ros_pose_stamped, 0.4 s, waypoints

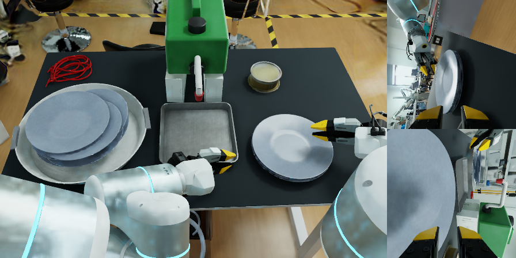R 661 -350 87, 35 85 -40, 13 38 92, 24. L 552 -81 98, 41 -82 -39, -31 28 -91, 24. Camera 57 38 845, 63 -2 -78, -2 -100 1
right_pose: {position: {x: 0.6612, y: -0.3504, z: 0.0874}, orientation: {x: 0.150, y: 0.823, z: 0.536, w: 0.112}}
right_gripper: {position: 0.0243}
left_pose: {position: {x: 0.5516, y: -0.0810, z: 0.0979}, orientation: {x: -0.253, y: 0.795, z: -0.545, w: 0.088}}
left_gripper: {position: 0.0238}

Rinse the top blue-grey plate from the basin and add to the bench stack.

right_pose: {position: {x: 0.6626, y: -0.3249, z: 0.0940}, orientation: {x: 0.150, y: 0.818, z: 0.543, w: 0.116}}
right_gripper: {position: 0.0241}
left_pose: {position: {x: 0.5548, y: -0.0502, z: 0.0972}, orientation: {x: -0.256, y: 0.794, z: -0.544, w: 0.090}}
left_gripper: {position: 0.0243}
